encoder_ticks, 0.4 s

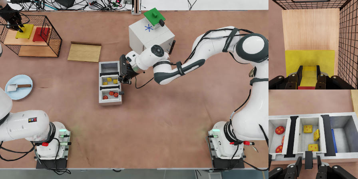R joints -4 66 65 -109 -75 155 3, 330 110 98, -4 57 -82, 100 7 -1, 36. L joints 10 24 10 -94 -5 118 -66, 627 744 221, -1 -1 -100, 100 -5 -1, 32. Camera -90 27 1044, 34 0 -94, 0 -100 0
2005,2804,2789,809,1198,3809,2087,36,2158,2324,2161,978,1995,3386,1301,32

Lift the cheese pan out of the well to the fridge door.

2001,2801,2790,805,1198,3808,2085,36,2156,2322,2162,972,1999,3392,1297,0
